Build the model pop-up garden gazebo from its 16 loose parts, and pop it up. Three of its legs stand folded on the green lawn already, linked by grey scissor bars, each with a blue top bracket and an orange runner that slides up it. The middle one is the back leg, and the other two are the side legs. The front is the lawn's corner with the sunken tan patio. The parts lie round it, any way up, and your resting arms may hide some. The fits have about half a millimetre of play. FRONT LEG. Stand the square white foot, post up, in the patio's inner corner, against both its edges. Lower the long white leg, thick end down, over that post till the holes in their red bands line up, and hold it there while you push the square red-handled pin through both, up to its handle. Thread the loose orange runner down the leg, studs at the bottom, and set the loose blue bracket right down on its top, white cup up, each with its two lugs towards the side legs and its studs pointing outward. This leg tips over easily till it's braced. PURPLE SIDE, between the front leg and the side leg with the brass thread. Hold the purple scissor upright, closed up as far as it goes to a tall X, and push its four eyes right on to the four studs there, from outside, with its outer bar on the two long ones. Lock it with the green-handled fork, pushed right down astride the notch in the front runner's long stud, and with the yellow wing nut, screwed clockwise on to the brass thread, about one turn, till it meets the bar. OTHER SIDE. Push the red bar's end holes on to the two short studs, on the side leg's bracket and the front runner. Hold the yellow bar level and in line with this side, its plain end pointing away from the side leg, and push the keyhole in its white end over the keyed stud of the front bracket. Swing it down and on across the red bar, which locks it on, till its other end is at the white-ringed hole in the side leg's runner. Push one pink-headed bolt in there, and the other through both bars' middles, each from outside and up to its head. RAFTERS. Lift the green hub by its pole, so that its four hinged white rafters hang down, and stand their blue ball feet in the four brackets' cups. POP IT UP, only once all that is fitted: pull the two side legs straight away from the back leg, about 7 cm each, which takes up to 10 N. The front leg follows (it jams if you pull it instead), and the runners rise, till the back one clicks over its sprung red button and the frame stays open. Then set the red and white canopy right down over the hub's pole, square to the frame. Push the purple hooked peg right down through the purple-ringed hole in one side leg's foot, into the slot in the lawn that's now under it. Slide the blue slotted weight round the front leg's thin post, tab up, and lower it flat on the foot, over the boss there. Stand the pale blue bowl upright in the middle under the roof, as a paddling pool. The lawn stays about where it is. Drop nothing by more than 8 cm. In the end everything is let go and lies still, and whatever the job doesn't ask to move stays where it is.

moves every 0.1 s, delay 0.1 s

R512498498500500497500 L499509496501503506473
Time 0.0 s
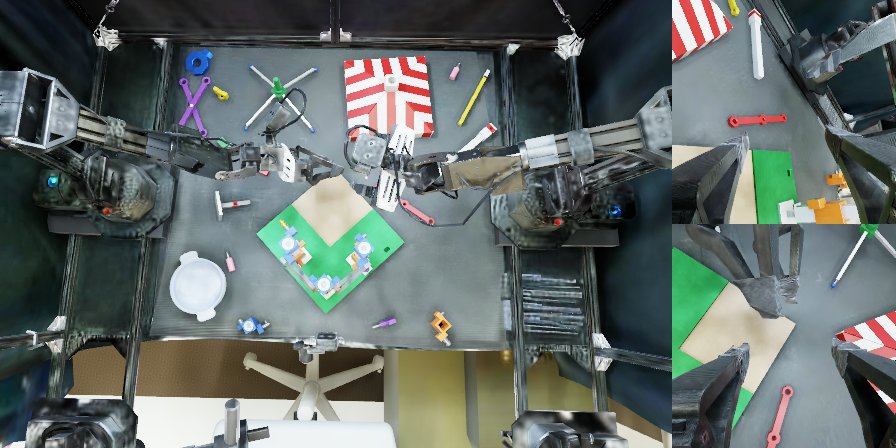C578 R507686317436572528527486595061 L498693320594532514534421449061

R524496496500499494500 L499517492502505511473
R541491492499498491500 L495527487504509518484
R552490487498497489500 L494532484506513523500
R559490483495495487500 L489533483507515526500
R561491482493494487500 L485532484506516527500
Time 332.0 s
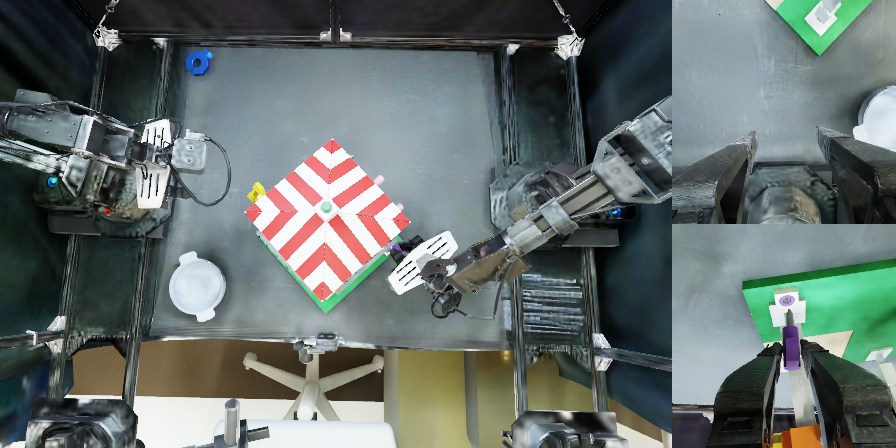C578 R530712279470591529421494439012 L431679308535594499498500400047

R494511501508495500490
R496506498503497501490
R498502497
R499500497
R499499497
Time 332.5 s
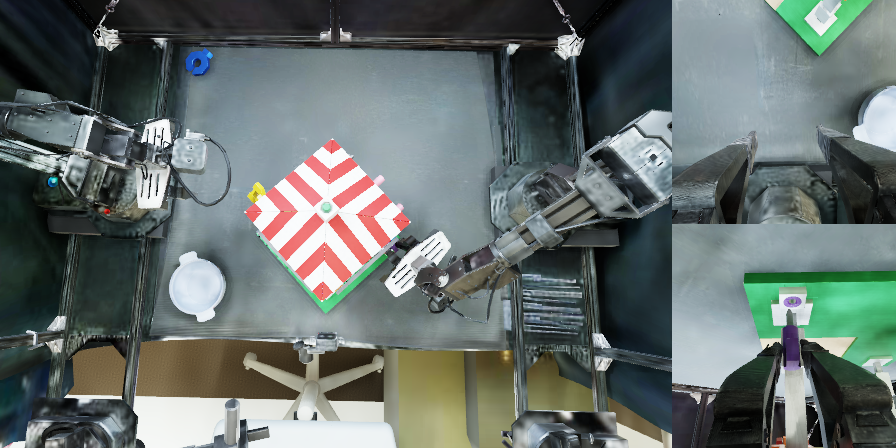C578 R528715280469588536425501434012 L431679308535594499498500400047

R500499498
R500500498
hold
hold
hold
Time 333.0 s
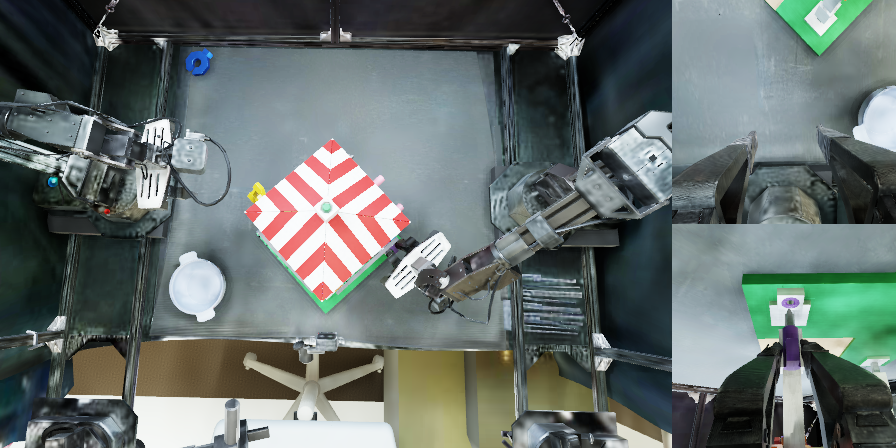C578 R528715280468588536426501433012 L431679308535594499498500400047

hold
R500501500500501501490
R499503500
R499503500
hold
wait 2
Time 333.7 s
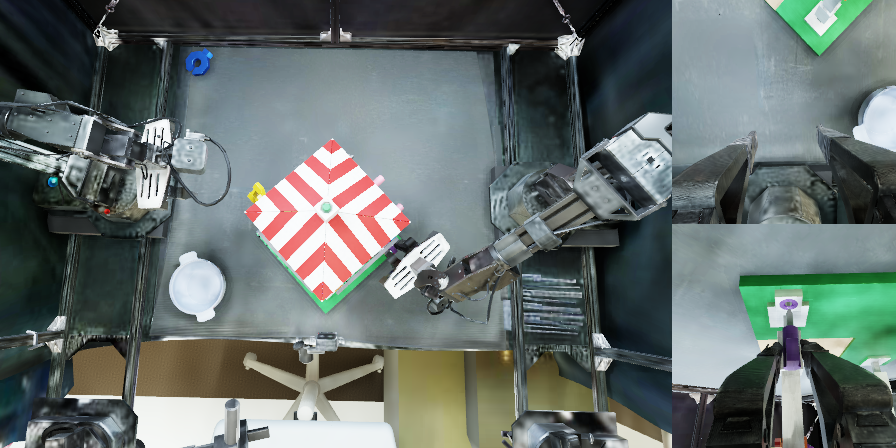C578 R528716280468587537425500434012 L431679308535594499498500400047

hold
R500502500501500501490
R500504501
R502505500
R502506501
R502506501500499501490
R502506501
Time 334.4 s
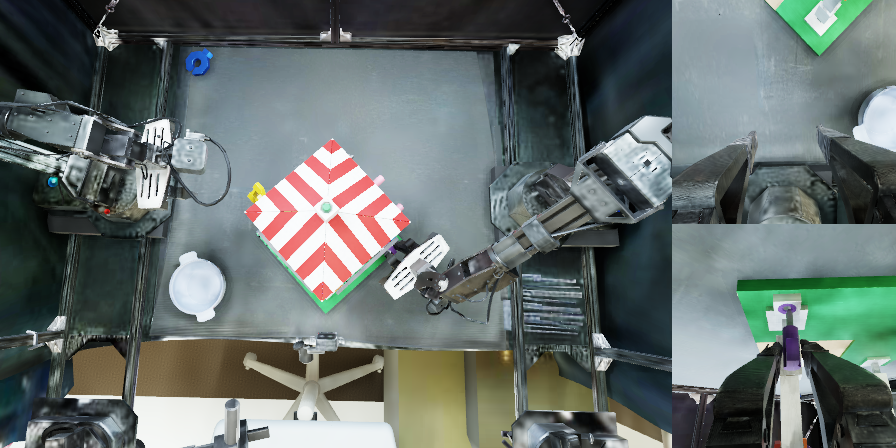C578 R528717279467587537425499434012 L431679308535594499498500400047

R501507501
R501509501
R501507500
R500507500
R502508500
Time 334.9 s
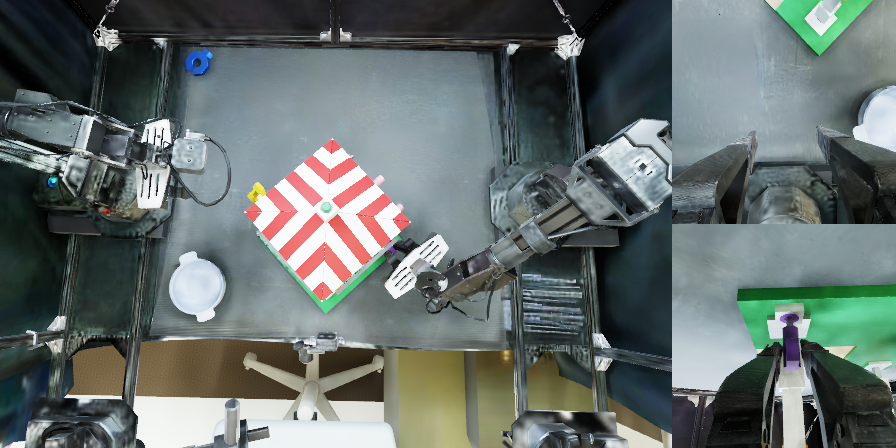C578 R528720280466586537425499433013 L431679308535594499498500400047

R501506500
R501507500
R501507500
R501506500
R501504500
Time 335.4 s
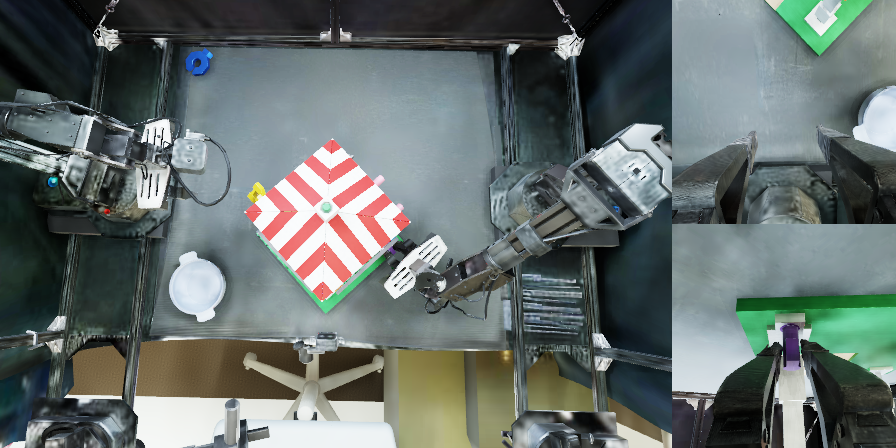C578 R528722280466586537425499433013 L431679308535594499498500400047

R500500500
hold
R500499500
hold
R500499499500500500514
R500499500500500500513
R500499500500500500511
hold
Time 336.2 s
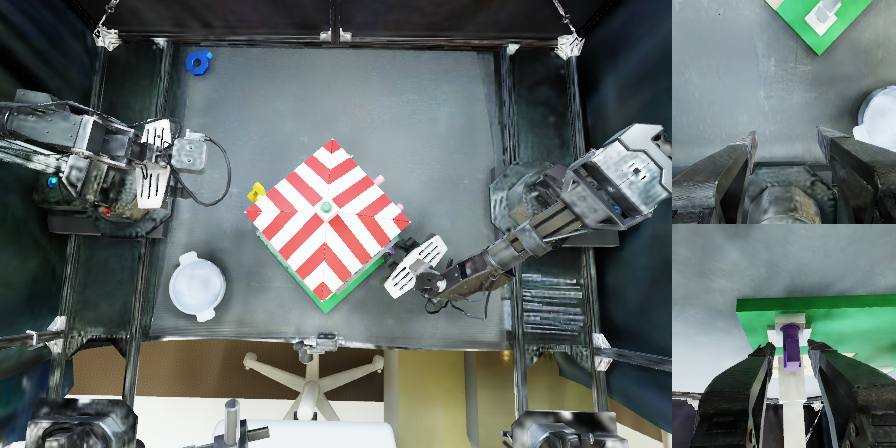C578 R528722280466586537425499434024 L431679308535594499498500400047

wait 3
R502492497 L499505513499494499493
R505486494 L497510527499489499493
R513473493496508503500 L493518550500479500495
R519464494492515505500 L489524563500472500500
R522468502488523506500 L485527571499469502500
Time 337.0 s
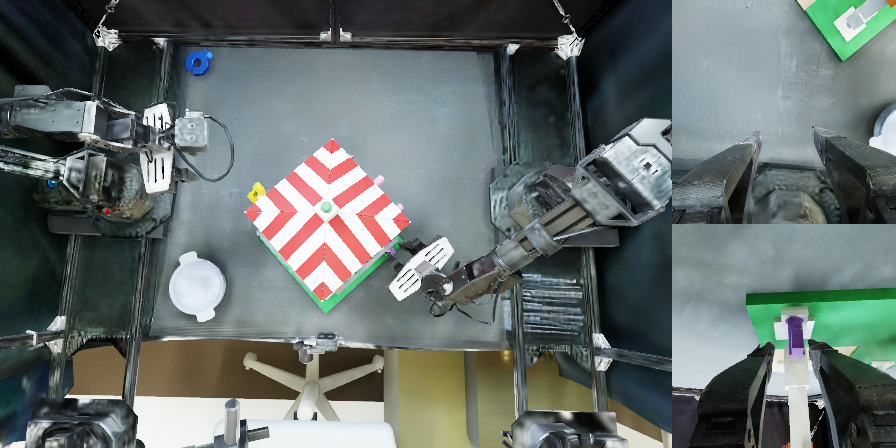C578 R531717278467587538422498437024 L430683320536593505514500401040

R523476509486529507500 L484528571499470504500
R524484515485532506500 L483528570497472505500
R525487517485532506500 L483529568496475506500
R523487518485532506500 L484527569496477505500
R523487518485532506500 L486524570497480503500
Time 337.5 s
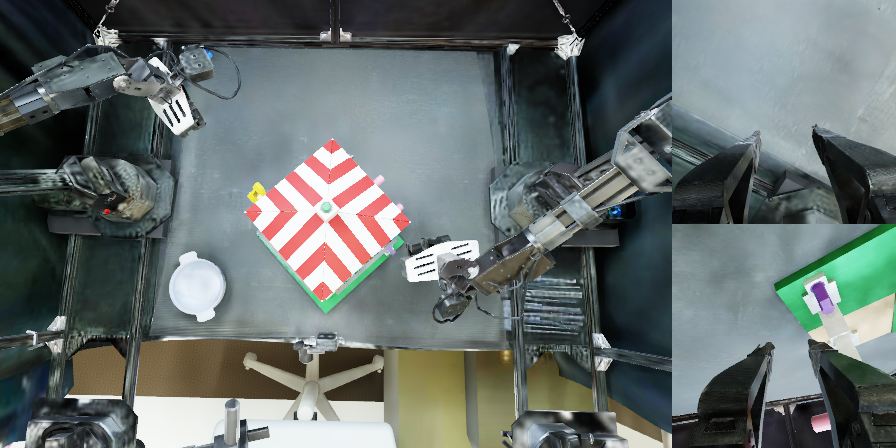C578 R541707281472591531405479478024 L423695351525596516554500416040

R523488518485533506500 L487523571498484501500
R524488518485533506500 L487522572499486500500
R523489517486532505500 L487522572500489499500
R523489517486532505500 L487522572502491498500
R522489517485533505500 L487519568503492498500
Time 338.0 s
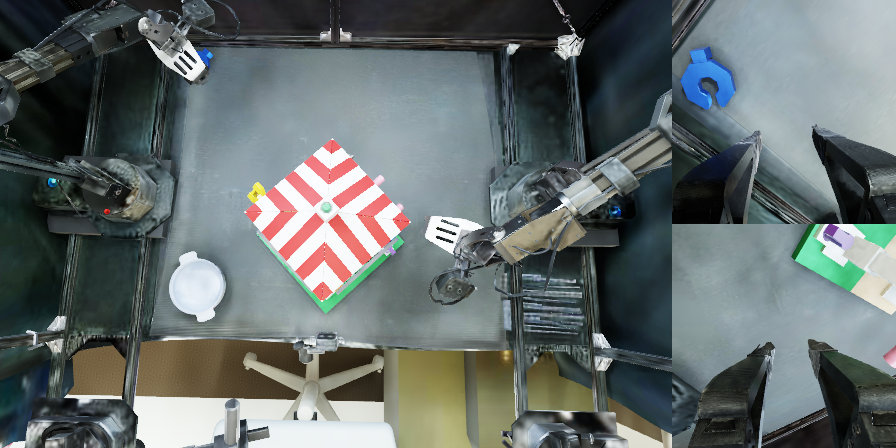C578 R550701288476594522410470530024 L418707382518597517571499430040

R522489517485533506500 L488517562504494498500
R517487517485533506500 L490512549505496498500
R514486517486532505500 L491508539505497498500
R507483517485533505500 L495502523503498498500
R503481517485533505500 L498497512502499498500
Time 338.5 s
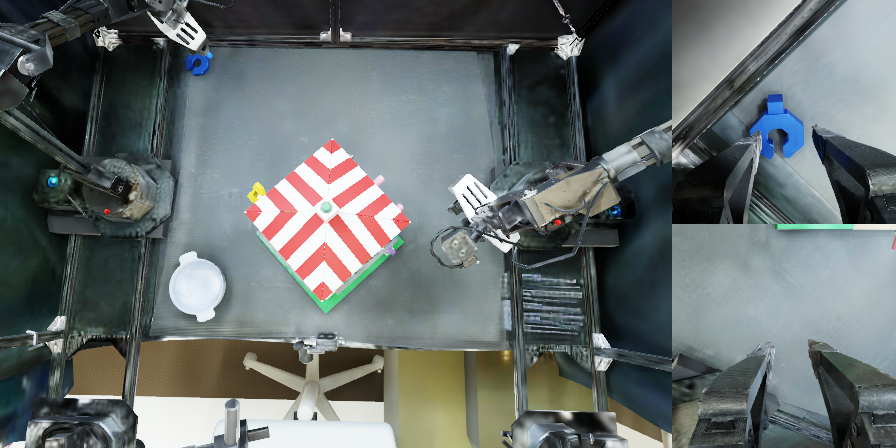C578 R558694294474596512439474575024 L413715404518596521576500435040

R500479518485534505500 L500494506
R497476517485533506500 L500494504
R495476515486531506500 L500493504
R494477513487528506500 L499493504
R495481510489522505500 L499493503
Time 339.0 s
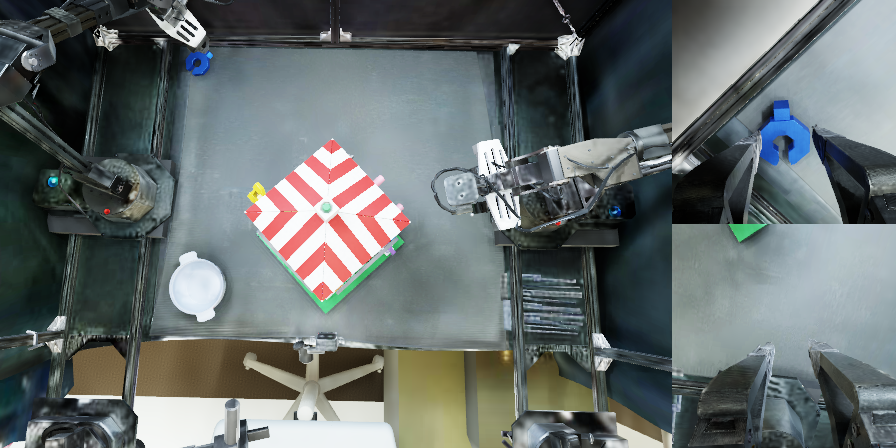C578 R559685302470595504483490598024 L413716405519596521576500435040

R495484509492518504500 L500494503
R496491505495511502500 L500494502
R496495502497506501500 L500497501
R496497501
R495497501
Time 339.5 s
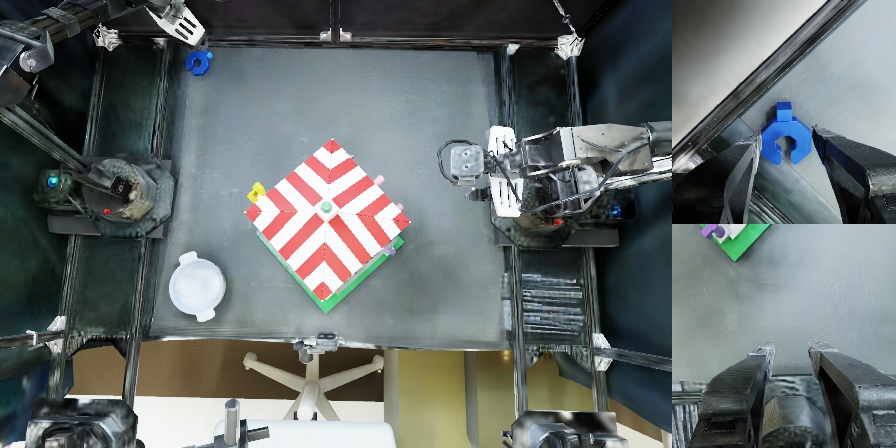C578 R559681305467594501501499600024 L413714406519596523576500435040

R495497502
R496498501
R497499501
R498500500
hold
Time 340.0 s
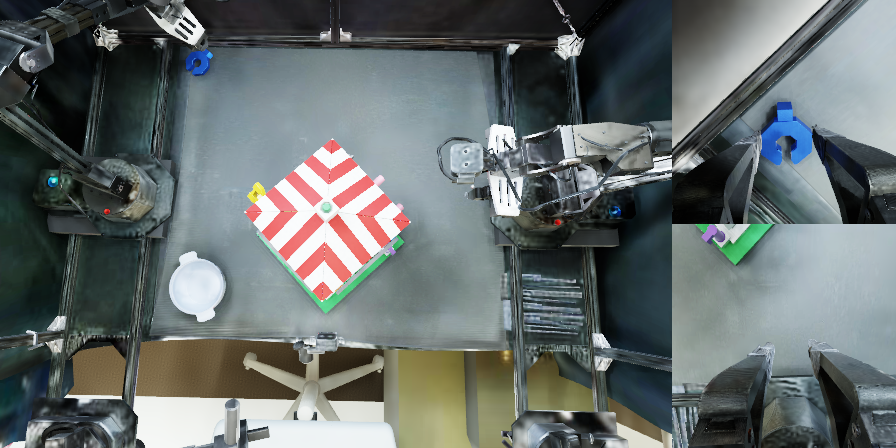C578 R558680305467594501502499600024 L413714406519595523576500435040

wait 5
L500503500
L501506501
L501509500
L502512500
L502513498
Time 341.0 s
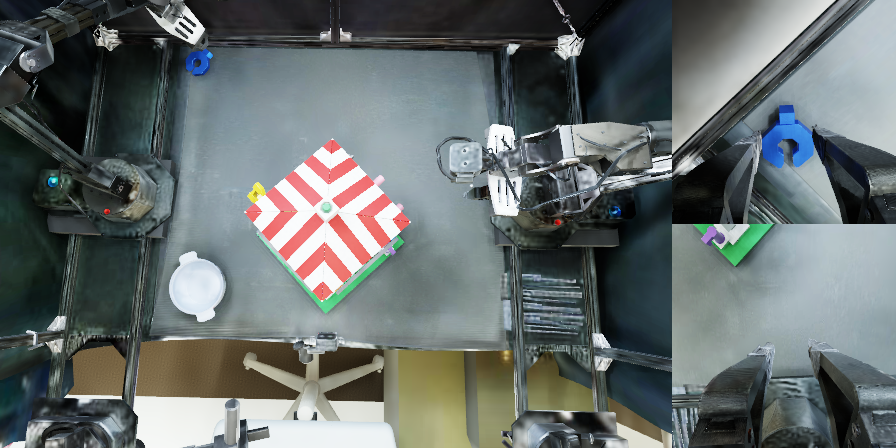C578 R558680305467594501503499600024 L413714407520595524577501436040

L502514497498501501500
L502514497
L503516497
L502516497
L503516497
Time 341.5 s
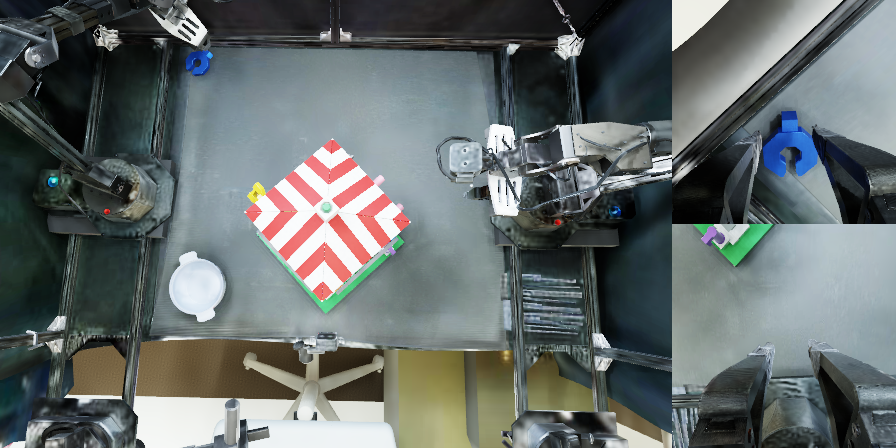C578 R558680305467594501503499600024 L413717408519595525577501436040

L502516496
L502516496
L503516496498502501500
L502516495
L503516495
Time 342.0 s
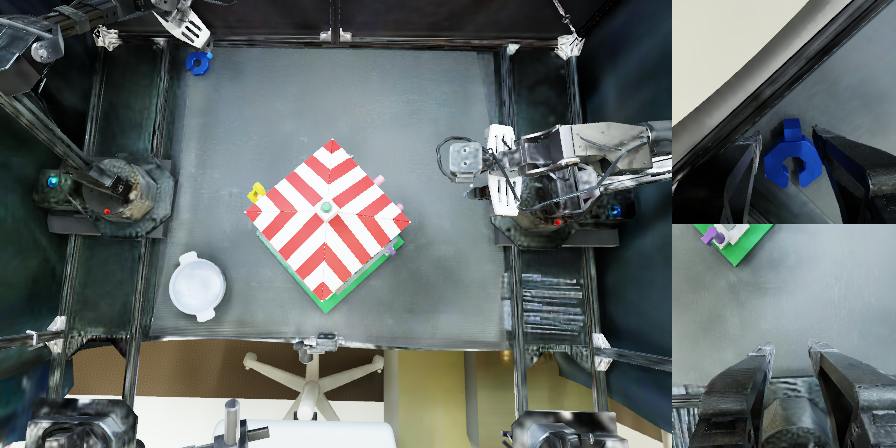C578 R558680305467594501503499600024 L414721409519595525576501436040

L504516496
L504517495
L504516496
L504515496
L504515496
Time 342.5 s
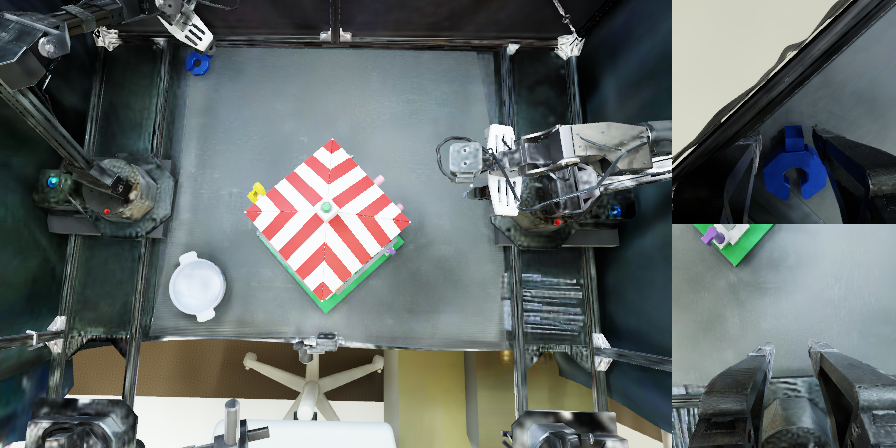C578 R558680305467594501503499600024 L414725410519595524576501435040

L504515496
L504514496
L500500500500500500500
L500500500
L500502498
L502502499
L501497497
L500493495
L499485492
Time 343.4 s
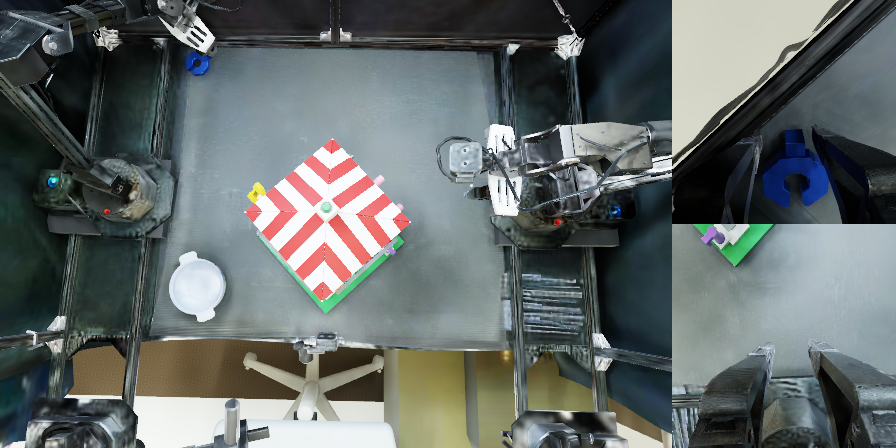C578 R558680305467594501503499600024 L414726410519595524576501435039

L499479489499501500500
L498477486498501500500
L498478486497501501500
L499487489
L500495493
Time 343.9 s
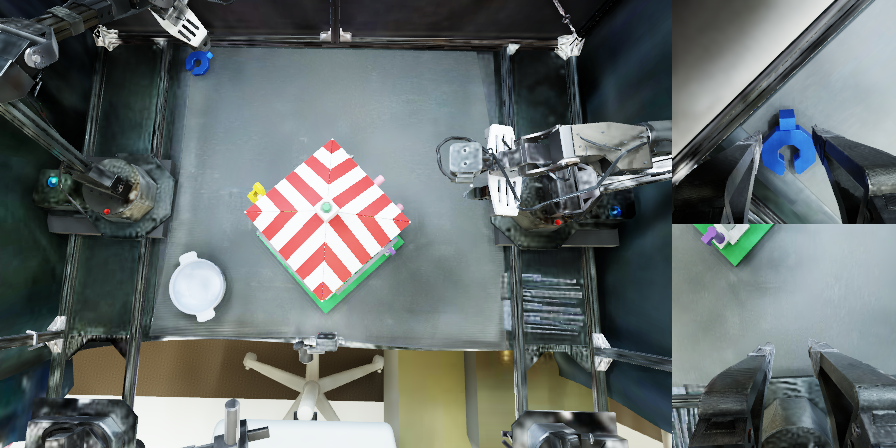C578 R558680305467594501503499600024 L413716407519595523575501434039

L501499497
L501501497
L501501497
L501501498
L501501498
L501501498
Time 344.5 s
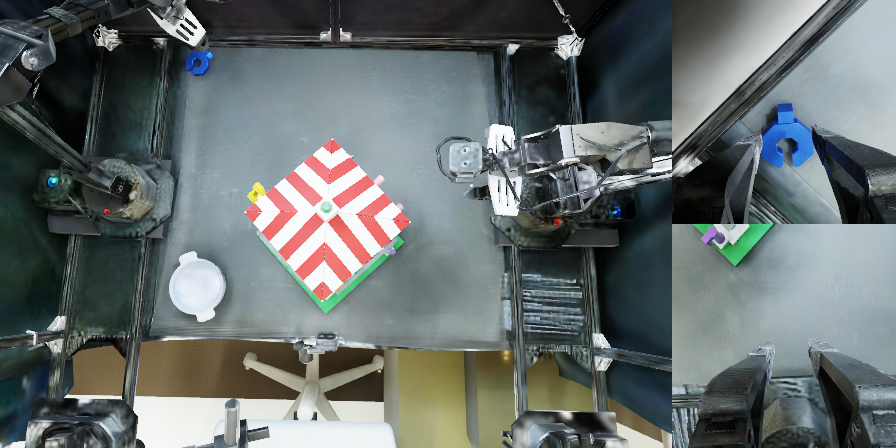C578 R558680305467594501503499600024 L413715406519596522576500435039

L502501498
hold
L500501498
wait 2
L500504500501502501500
L500507500502504501500
L501508501503505502500
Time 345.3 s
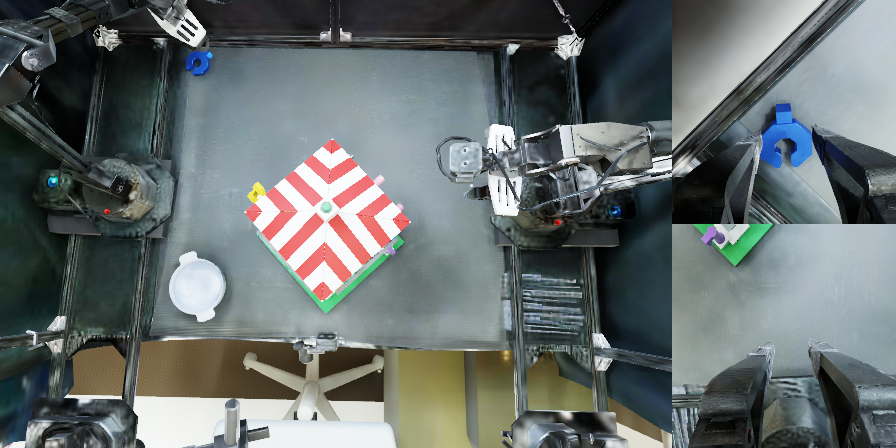C578 R558680305467594501503499600024 L413716406519595523575501434039

L501510501503505503500
L501510500502504502500
L501511500501504502500
L500514500500503502500
L501514500500503502500
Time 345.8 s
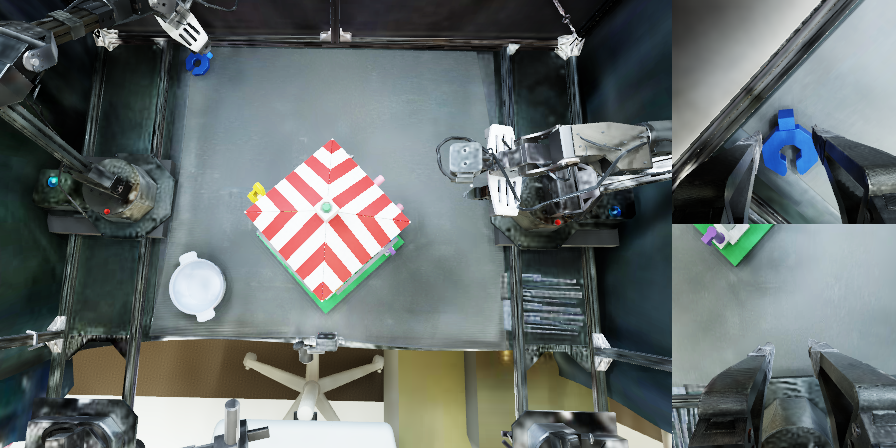C578 R558680305467594501503499600024 L414718407518595526572506430039

L501514500500504502500
L501514500501504502500
L501514500501504502500
L502514500500503502500
L502514500
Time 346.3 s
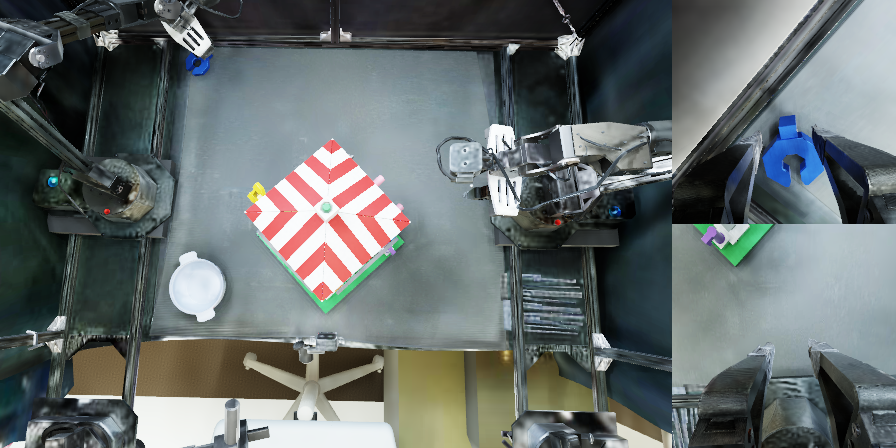C578 R558680305467594501503499600024 L414721408517594528569509428039

L501515500
L501514501
L500512500
L500511501
L501512501
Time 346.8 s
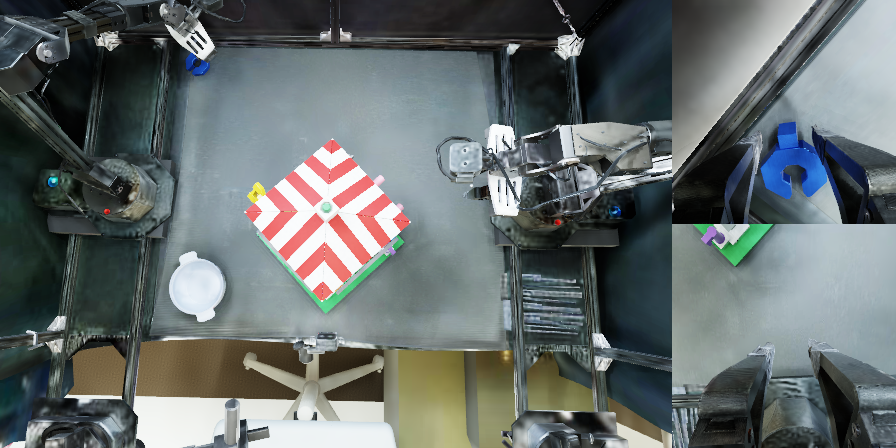C578 R558680305467594501503499600024 L415725408517595528568509427039

L501513501
L502512502
L502509501
L501506501
L501504501
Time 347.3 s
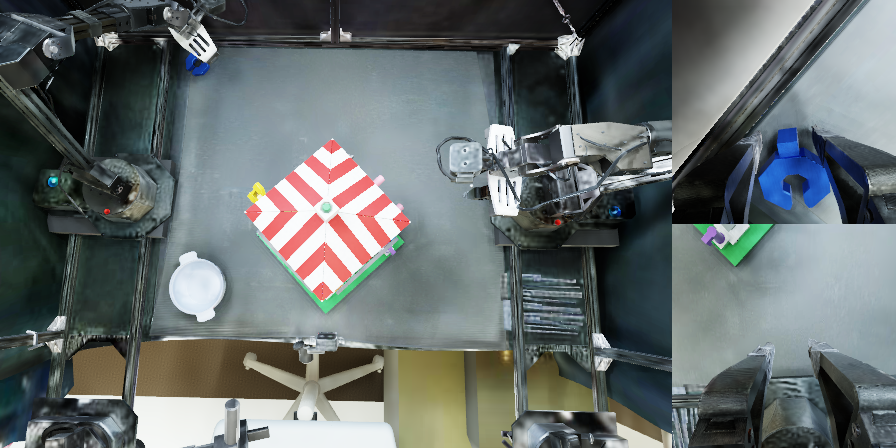C578 R558680305467594501503499600024 L415728409517595527568509427039

L501504501
L500504500
L500504500
L501503500
L501502501
hold
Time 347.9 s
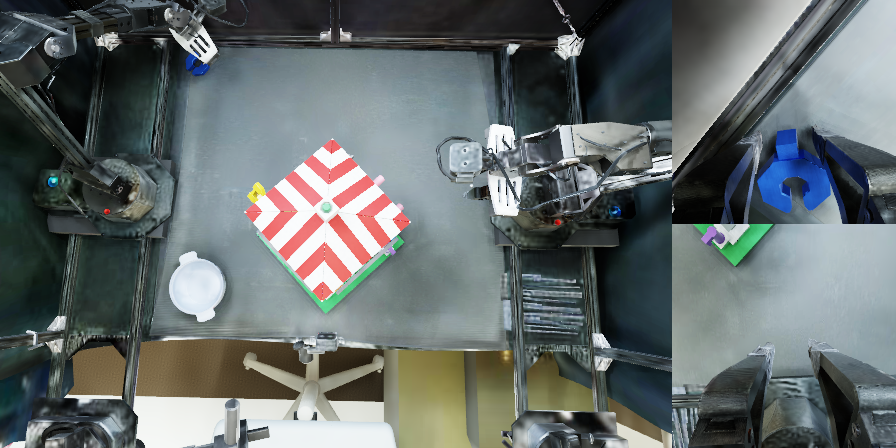C578 R558680305467594501503499600024 L415729408516595527568509427039

hold
hold
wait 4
L499500500500500500460
L500500500500500500460
L500499500500500500475
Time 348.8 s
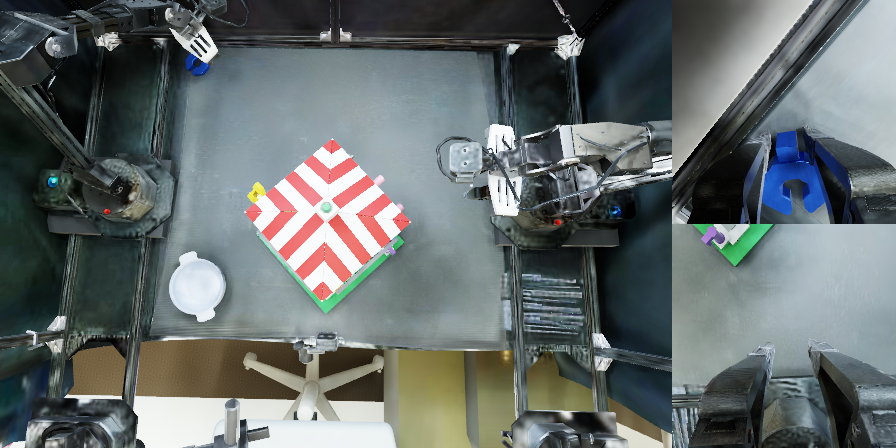C578 R558680305467594501503499600024 L415729409517595527567509427021

L500499500500499500484
L499500500500499500484
L500500500500500500484
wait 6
L500494497
L501486496
L502478492
L503471491
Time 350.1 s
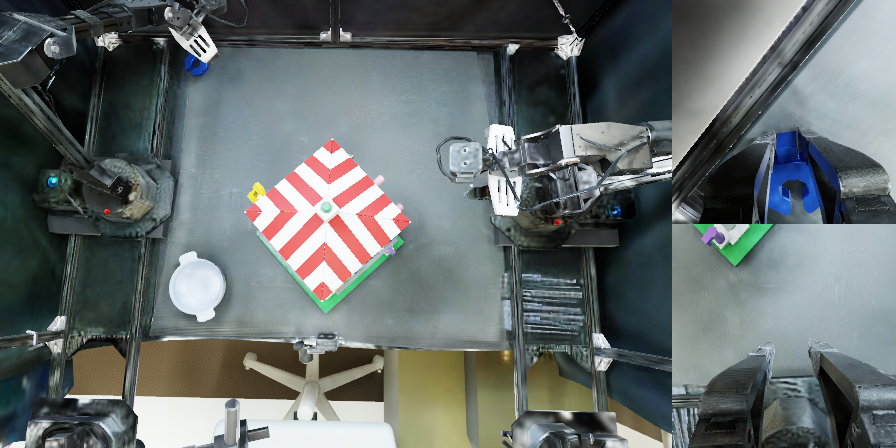C578 R558680305467594501503499600024 L415727408516595526567508427017

L503478493
L501489495
L499497497
L499498498
L499498498
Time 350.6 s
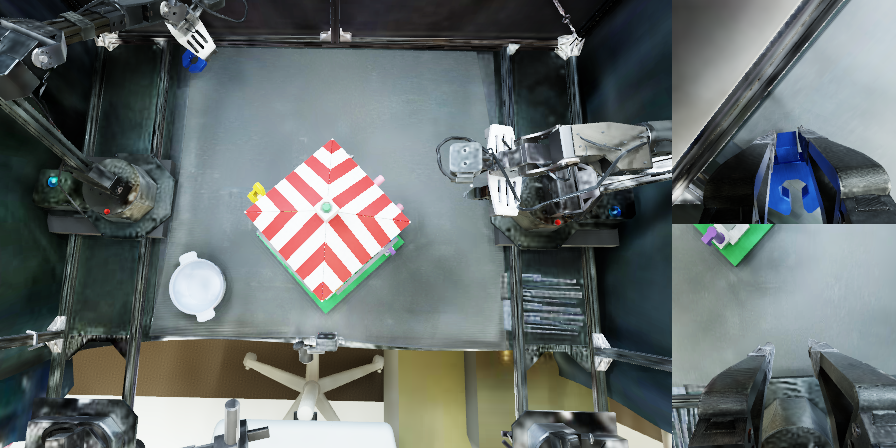C578 R558680305467594501503499600024 L416721406517595527567509426017

L499498498
L498498498
L499499498
hold
hold
hold
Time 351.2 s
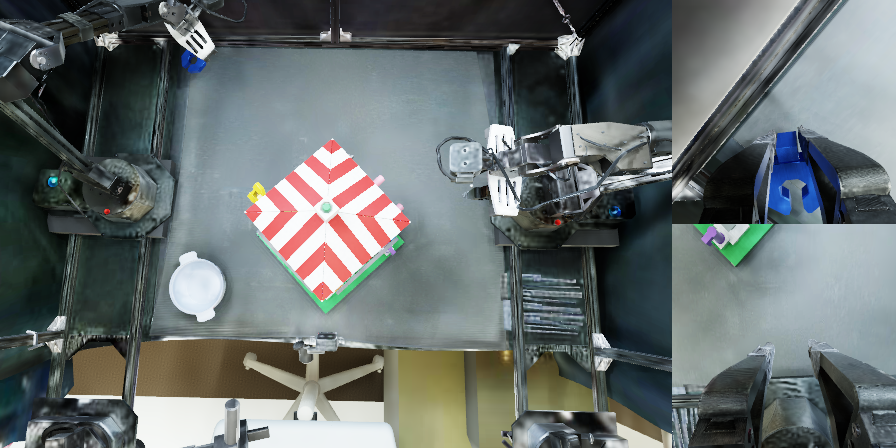C578 R558680305467594501503499600024 L416721406517595527567509427017

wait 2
L513498499506503498490
L526496498512506496490
L548492494519511491490
L562488492524514488490
L570486489526515484490
L572484488525516481490
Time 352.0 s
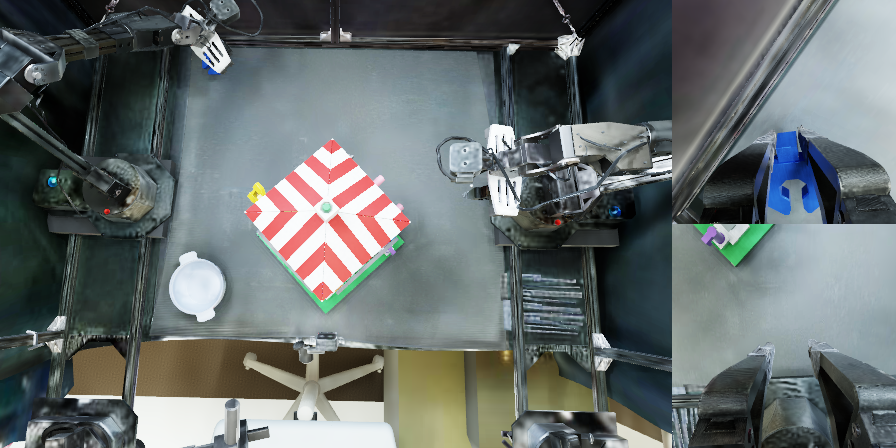C578 R558680305467594501503499600025 L433718403531584545560519422017

L573484488522516478490
L573484488519516476490
L573489485515516474490
L572489483513517473490
L571489483511517472490
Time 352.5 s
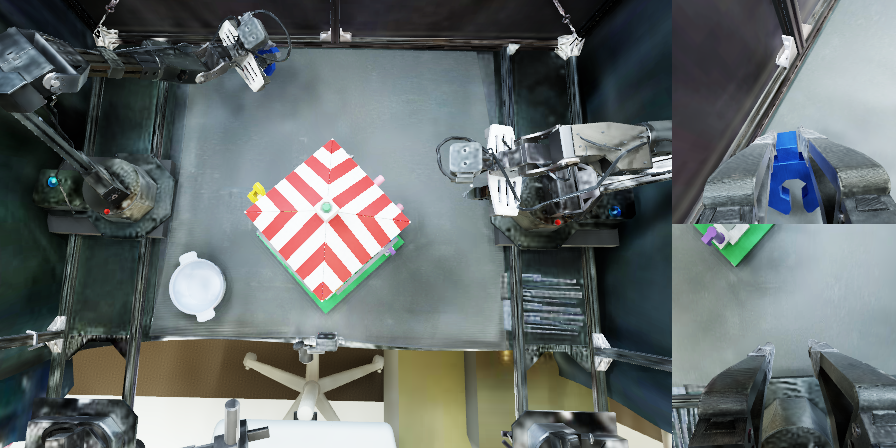C578 R558680305467594501503499600025 L465709397568549554549524416017

L570488484509516471490
L568486486508516470490
L565487486507516469490
L555495487506515472490
L545503488504513476490
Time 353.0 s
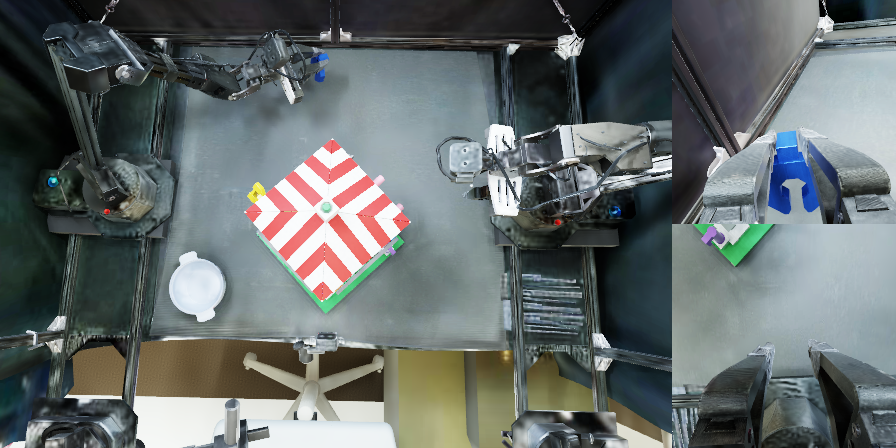C578 R558680305467594501503499600025 L494704390592507538537515408017

L527510493503508484490
L515512496502505491490
L506508499501502496490
L503503500
L502501500
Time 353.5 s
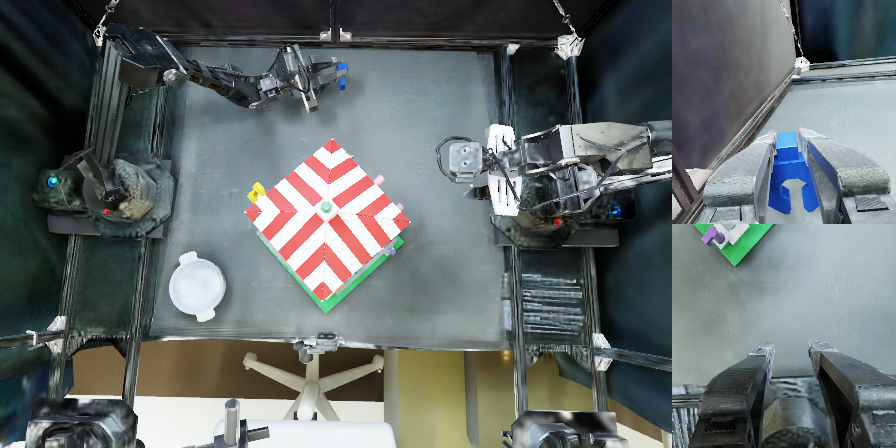C578 R558680305467594501503499600025 L503708387595490529530511405017

L502500501
L502500501
hold
hold
hold
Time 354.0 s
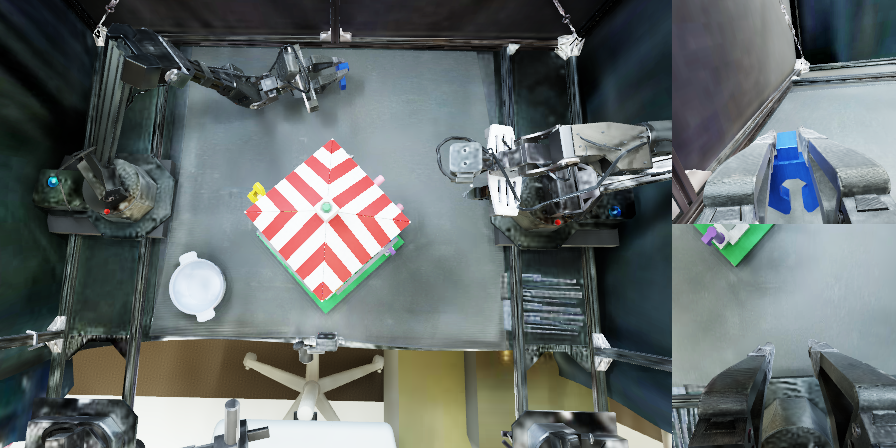C578 R558680305467594501503499600025 L503708387595489529530511405017

hold
L500503500
L500505499
L500507499501500500490
L500508500
L500507500
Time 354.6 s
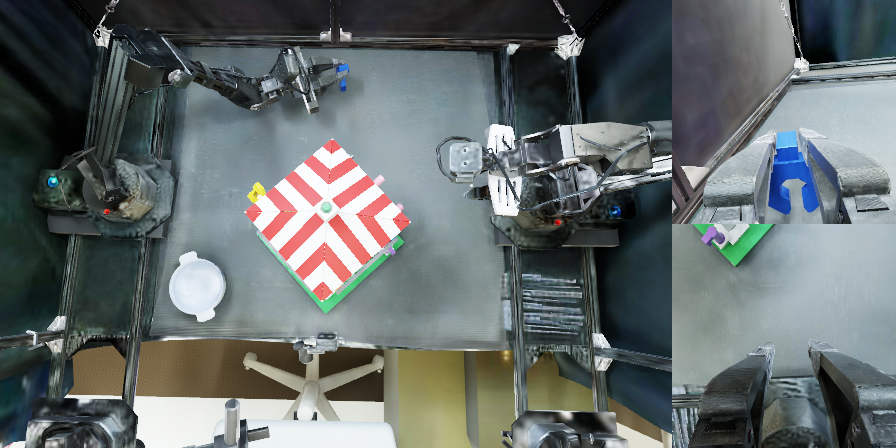C578 R558680305467594501503499600025 L503710387595489528530511405017

L500505500
L500504501
L500504501
L500502501
hold
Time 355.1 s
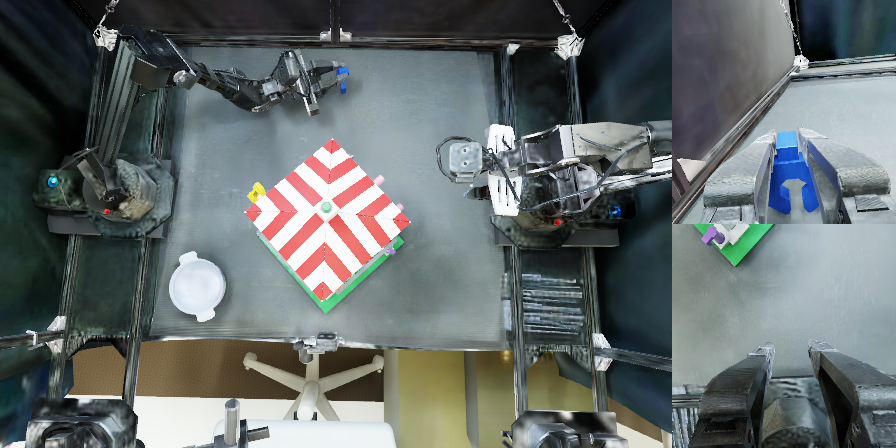C578 R558680305467594501503499600025 L503712387595489528530511405017

hold
hold
L500501500
L500502500
L501502499
